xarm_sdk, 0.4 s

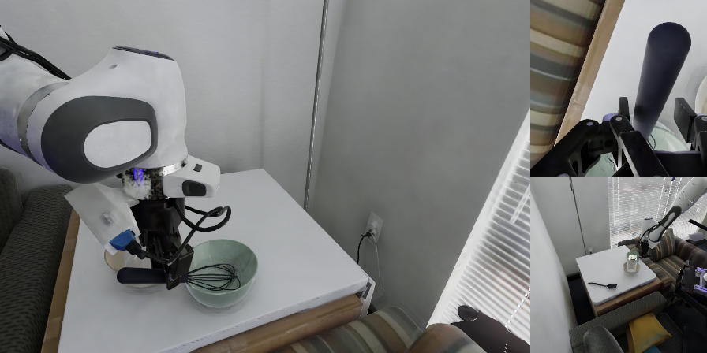R 555 -25 117, -3 2 -100, 21 98 1, 44. Camera 324 -347 498, 76 46 -46, 54 -84 5
arm.set_servo_cartesian([554.7, -25.3, 116.8, 179.2, -1.8, 168.0])
arm.set_gripper_position(423)

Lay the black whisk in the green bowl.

arm.set_servo_cartesian([552.7, -25.0, 166.6, 179.3, -1.9, 167.6])
arm.set_gripper_position(426)
